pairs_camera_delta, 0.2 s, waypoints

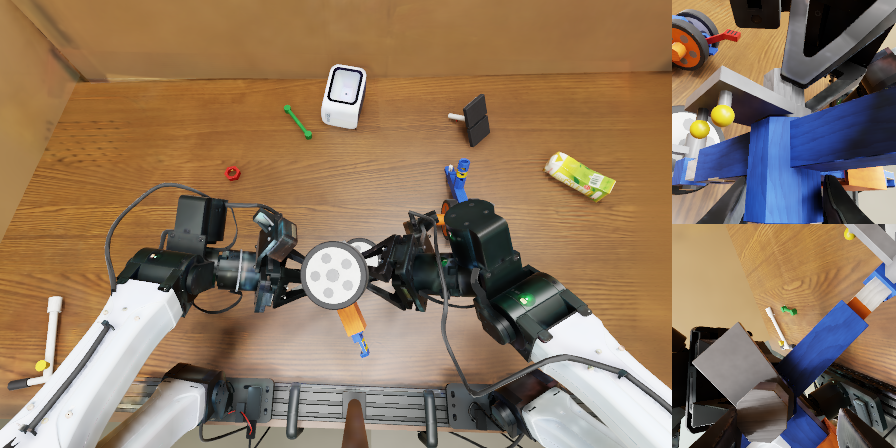R 39 73 553, -86 5 50, 41 65 64, 47. L -30 82 561, 95 12 28, 14 63 -76, 33. Camera 748, -5 -38 -92

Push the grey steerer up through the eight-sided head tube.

R: position x=+13 y=-11 z=-7 rotation rx=+2.6 ry=+0.5 rz=+2.0 grip=+1 | L: position x=-3 y=-1 z=+6 rotation rx=-0.2 ry=-2.0 rz=-0.7 grip=-21
